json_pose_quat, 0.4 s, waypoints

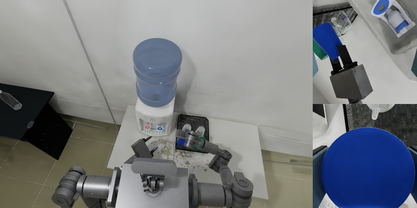R 425 -197 154, 30 4 -95, -20 -98 -10, 59. L 345 36 204, 74 -61 -28, 63 49 60, 82. Camera -104 -18 1386, 55 3 -83, 7 -100 0
{"right": {"position": [0.425, -0.197, 0.154], "rotation": [0.035, -0.982, 0.105, -0.151], "gripper": 0.059}, "left": {"position": [0.345, 0.036, 0.204], "rotation": [0.600, 0.505, 0.621, -0.002], "gripper": 0.082}}

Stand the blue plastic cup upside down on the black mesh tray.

{"right": {"position": [0.434, -0.229, 0.154], "rotation": [-0.015, -0.984, 0.090, -0.154], "gripper": 0.052}, "left": {"position": [0.346, 0.036, 0.204]}}
